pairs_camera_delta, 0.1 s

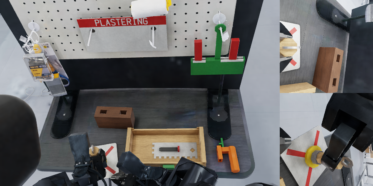R -75 279 922, -72 17 67, 35 -74 57, 0. L -144 200 921, -2 -20 98, 98 -18 -2, 32. Camera 883, -12 -63 -76

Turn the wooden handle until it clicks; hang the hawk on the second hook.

R: position x=+0 y=+0 z=+0 rotation rx=+0.1 ry=+0.1 rz=+0.0 | L: position x=+0 y=+2 z=+1 rotation rx=-0.1 ry=+0.0 rz=+0.1 grip=-14
